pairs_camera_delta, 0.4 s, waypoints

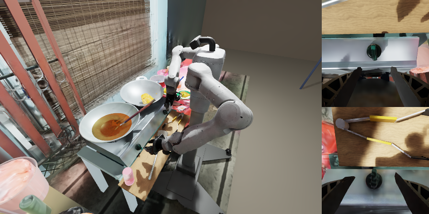R 72 7 1242, -5 77 64, -46 56 -70, 76. L -88 244 934, -73 21 65, -47 54 -70, 56. Camera 1103, 0 -78 -62

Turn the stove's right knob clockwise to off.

R: position x=-7 y=+8 z=+12 rotation rx=+0.0 ry=+0.2 rz=+0.3 grip=-11 | L: position x=+0 y=+0 z=+0 grip=-1
